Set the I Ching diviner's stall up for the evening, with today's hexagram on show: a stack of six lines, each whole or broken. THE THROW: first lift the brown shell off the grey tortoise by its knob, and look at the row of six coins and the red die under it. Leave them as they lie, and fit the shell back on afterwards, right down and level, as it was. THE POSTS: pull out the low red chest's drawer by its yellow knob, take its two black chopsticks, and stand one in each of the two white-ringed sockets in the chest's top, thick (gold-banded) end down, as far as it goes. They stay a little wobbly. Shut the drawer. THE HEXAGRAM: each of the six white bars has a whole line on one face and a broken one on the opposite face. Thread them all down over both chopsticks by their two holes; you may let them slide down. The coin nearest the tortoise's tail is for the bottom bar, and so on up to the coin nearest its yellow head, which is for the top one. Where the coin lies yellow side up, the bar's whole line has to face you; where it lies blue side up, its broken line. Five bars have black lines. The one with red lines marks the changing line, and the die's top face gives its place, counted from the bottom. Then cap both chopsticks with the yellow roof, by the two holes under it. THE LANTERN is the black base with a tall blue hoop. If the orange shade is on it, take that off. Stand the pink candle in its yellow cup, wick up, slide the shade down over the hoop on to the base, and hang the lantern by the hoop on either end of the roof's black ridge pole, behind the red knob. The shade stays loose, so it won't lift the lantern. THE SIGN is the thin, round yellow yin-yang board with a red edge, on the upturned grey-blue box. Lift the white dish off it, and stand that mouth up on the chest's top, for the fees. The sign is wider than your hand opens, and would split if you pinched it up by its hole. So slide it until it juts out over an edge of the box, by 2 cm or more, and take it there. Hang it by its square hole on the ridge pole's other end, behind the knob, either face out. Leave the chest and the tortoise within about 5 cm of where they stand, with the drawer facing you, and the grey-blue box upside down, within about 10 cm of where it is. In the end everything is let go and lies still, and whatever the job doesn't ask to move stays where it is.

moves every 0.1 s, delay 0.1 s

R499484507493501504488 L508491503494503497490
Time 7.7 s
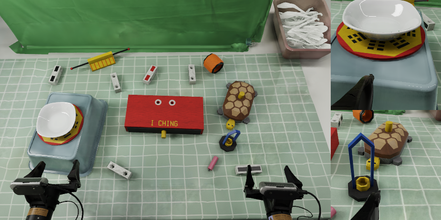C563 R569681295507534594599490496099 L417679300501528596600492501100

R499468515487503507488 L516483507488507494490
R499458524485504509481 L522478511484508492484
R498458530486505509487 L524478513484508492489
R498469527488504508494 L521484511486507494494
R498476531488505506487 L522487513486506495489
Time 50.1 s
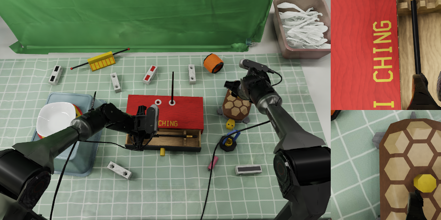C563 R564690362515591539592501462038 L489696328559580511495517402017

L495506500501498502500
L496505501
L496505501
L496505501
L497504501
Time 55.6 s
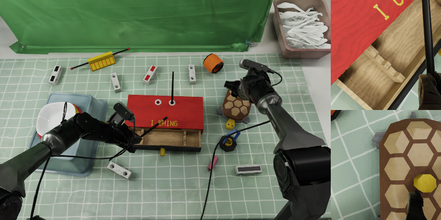C563 R564690362515591539592501462038 L473690322559579517567465435005

L492486503487478492495
L493486505487478491495
L494485506487479491495
L496485508486479491495
L498483510487479491495
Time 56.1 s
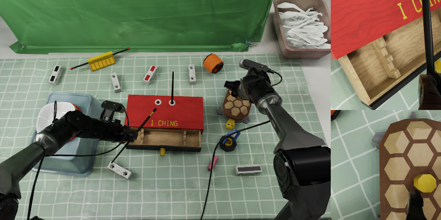C563 R564690362515591539592501462038 L471687324560577520577449462005

L500482512487479490495
L501482513486480490495
L502482514486480489495
L503484515485481489495
L504486516484481489495
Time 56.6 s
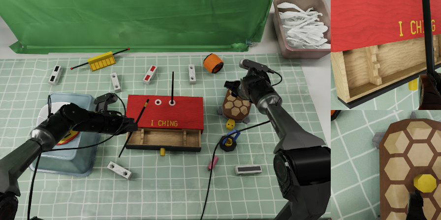C563 R564690362515591539592501462038 L472681330564573524576436494005

L505487516484481490495
L507486517483481489495
L508486517483482489495
L509486517483483489495
L508487518483483489495
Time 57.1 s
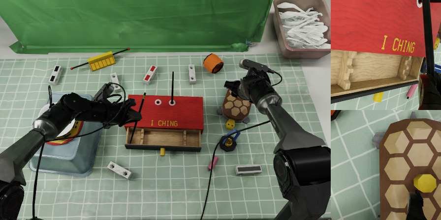C563 R564690362515591539592501462038 L476676338568569525563428531005

L509487518482483489495
L510487518482483488495
L510487518482484488495
L510487518482485488495
L510488518481485489495
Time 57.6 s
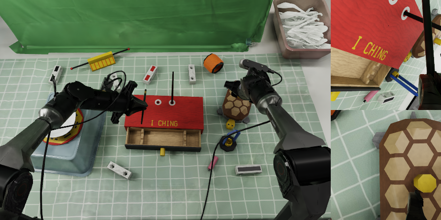C563 R564690362515591539592501462038 L481672345571566525544431557005

L510488517481485489495
L510489517481485489495
L510490516481486489495
L509490515480486489495
L509491514480486489495
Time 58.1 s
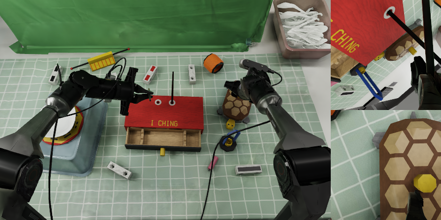C563 R564690362515591539592501462038 L485669353575561524518446582005

L508491513479487489495
L507492512480488490495
L504494507486491492495
L503495506486492493495
L502495506486492493495
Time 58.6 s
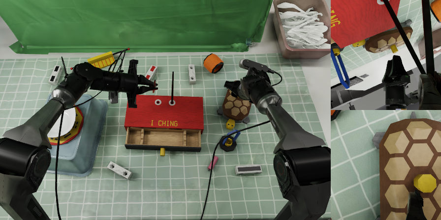C563 R564690362515591539592501462038 L488668357578558522501463593005

L502496506487492494495
L501496505484491493495
L500496506482490492495
L499497506479488491495
L498498506478488491495
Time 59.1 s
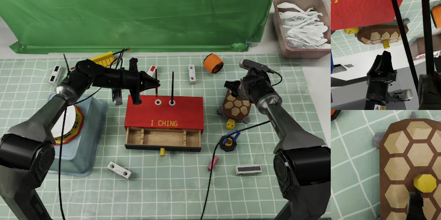C563 R564690362515591539592501462038 L490668359580556520486485598005

L498498504485491494495
L498497501492496497495
L498496500497499498495
L498496500
L498496500
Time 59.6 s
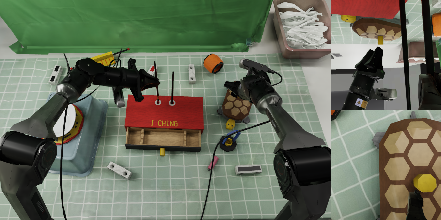C563 R564690362515591539592501462038 L490668360581555519478498598005

L497496500
L498497500
L499498500
hold
hold
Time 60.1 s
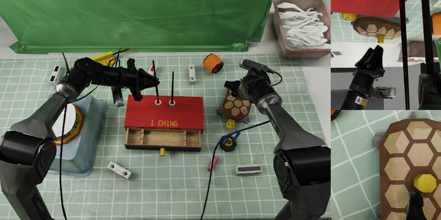C563 R564690362515591539592501462038 L490667360582555518478500598005

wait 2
L499501500498500501495
L498502500496500502495
L498502500496500502495
L498504500497500502495
L498505500
L499505500
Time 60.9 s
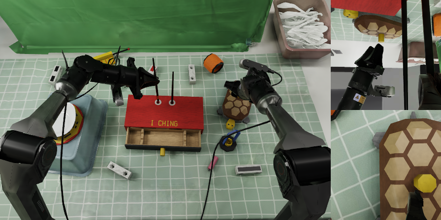C563 R564690362515591539592501462038 L489666360581555517478503597005

L499505500
L499504500
L499502500
hold
hold
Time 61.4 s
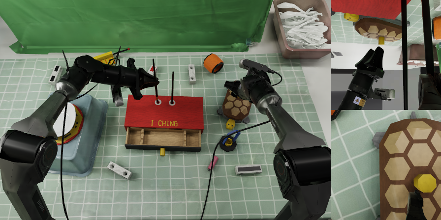C563 R564690362515591539592501462038 L489668360581557516478503598005

hold
L500502500501500500495
L500505501
L500507501
L500509501
L500510502
L500509502501499500495
L500509502
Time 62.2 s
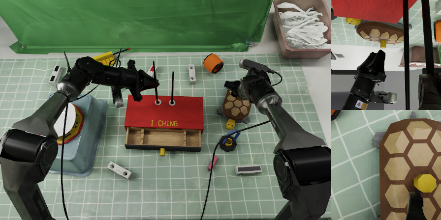C563 R564690362515591539592501462038 L489670360581557515479503598005

L500509502
L501509502
L501511502
L501511502
L501510502
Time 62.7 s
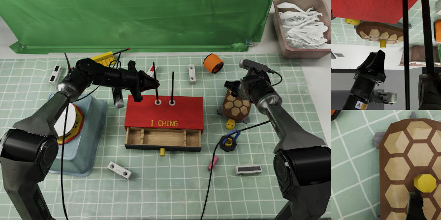C563 R564690362515591539592501462038 L489670360581556516479503598005

L500511502
L500511502
L499511502
L499511502
L499510502
L500508500
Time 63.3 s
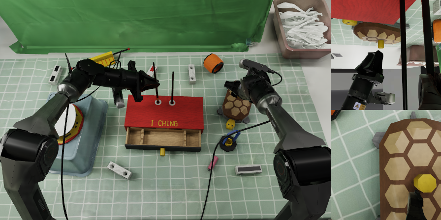C563 R564690362515591539592501462038 L489673361581556517478503597005

hold
L500496499
L500495499
L500496499
L500496500
L500496500
L500496500
L500496500
L500497500
L500497500
L500497500
L500497500
L500497500
L500497500
L500498500
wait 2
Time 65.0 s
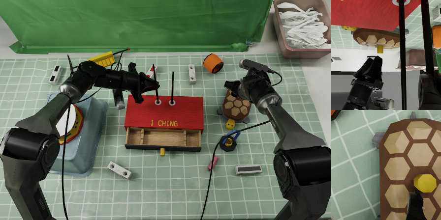C563 R564690362515591539592501462038 L489674361580557517478502597005

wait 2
L501506500500500500509
L501511500
L500512500
L500514500
L500516501
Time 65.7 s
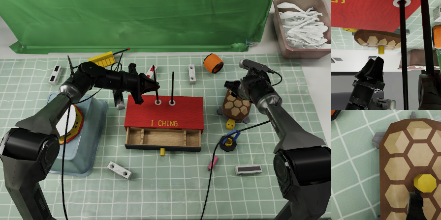C563 R564690362515591539592501462038 L489675360580557517479501598006

L501517501
L500516501
L500517502
L501518501
L500519502
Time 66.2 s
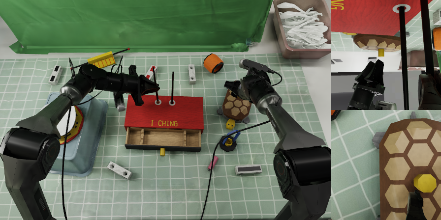C563 R564690362515591539592501462038 L489677360581557517479500598006

L500516501
L500514501
L500512502498498500518
L500511501498498500518
L500511501498499500511
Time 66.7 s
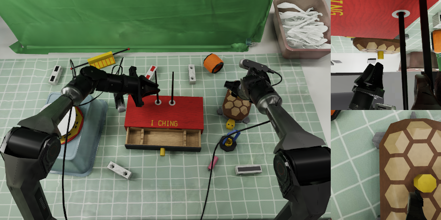C563 R564690362515591539592501462038 L489679361580557518478500598022

L501511500
L501509500
L500506500
L500502500
hold
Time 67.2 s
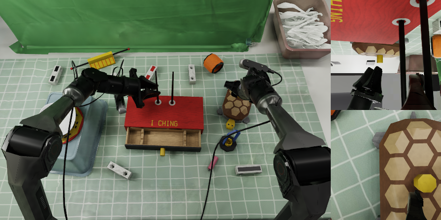C563 R564690362515591539592501462038 L489681361580557518478501597023

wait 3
R489501491500498500500 L487495496
R477502482501497500500 L473491493
R477502482501497500500 L472489492
R474499481502497500500 L481488495
R471496479503496500500 L492490496
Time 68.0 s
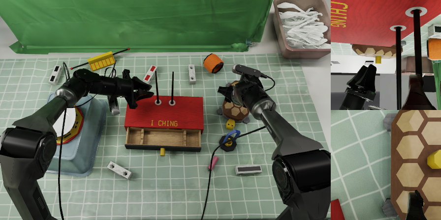C563 R556691357514591539594500465038 L482681360580557519476503597023

R472496478503496500500 L499493495
R469495476503495500500 L500494495
R468494475502496500500 L499494495
R467494474502496500500 L499494495
R478495481502497500500 L500495497
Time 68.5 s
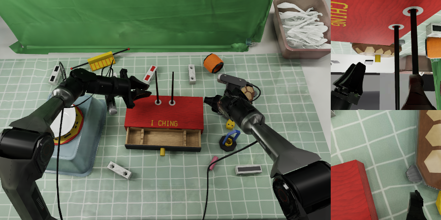C563 R541689347510590543596502472038 L482680359580557518477502597023

R480496479501497499500 L500497498
R477496476500497498500
R471495472501496498500
R479497478
R480498478501498499500
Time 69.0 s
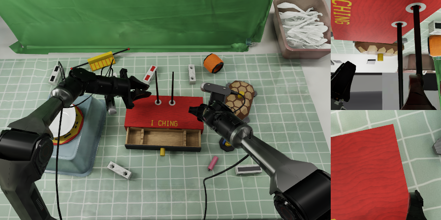C563 R530687340508589545598502478038 L482679359580557517478502597023

R478499476500498499500
R472499472501497499500
R481499478
R481502478501498498500
R479504476501497498500
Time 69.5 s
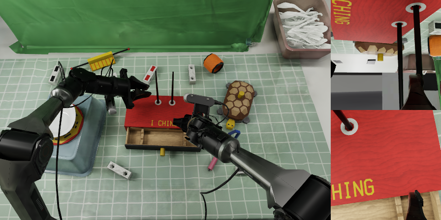C563 R518687331506588547599503483038 L482679359580557517478502597023

R473505472501496498500
R482505479500498498500
R483509480500498498500
R480514479500498497500
R475517475501497497500
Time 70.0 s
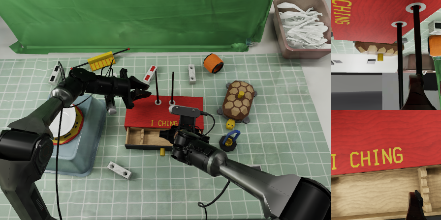C563 R506689322503588548599503489038 L482679359580557517478502597023

R483514481501498497500
R485516483501498498500
R483520482501498497500
R482522481501498497500
R482523483501498498500
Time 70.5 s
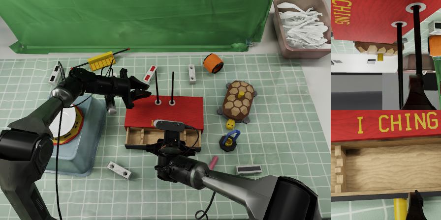C563 R498695315503587549600501492038 L482679359580557517478502597023

R486521489501498499500
R488519493
R491515495
R494514498
R497512501
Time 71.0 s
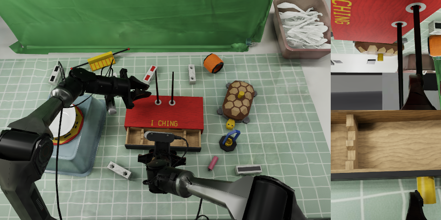C563 R493702312503587549600501494038 L482679359580557517478502597023

R498511502501499499500
R499510503
R499510503
R499510503
R500509502
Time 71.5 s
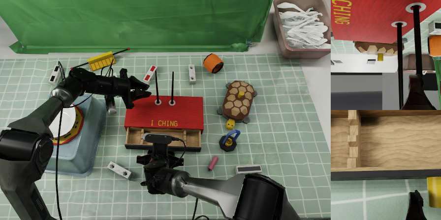C563 R492706312503587550600500495038 L482679359580557517478502597023

R500506502
R501503501
R502502501
R502502501
R502502501
R502502500
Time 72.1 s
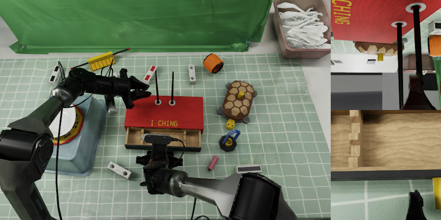C563 R491707313502587550600501495038 L482679359580557517478502597023

R502502500
R502502500
hold
hold
hold
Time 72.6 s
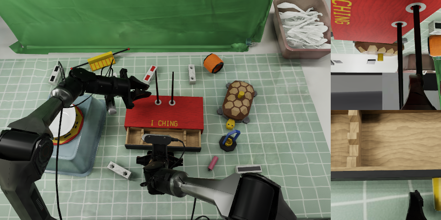C563 R492708313503587550600500495038 L482679359580557517478502597023

hold
R501500513
R503499525
R502498532
R499496531
R499496526
R499496522
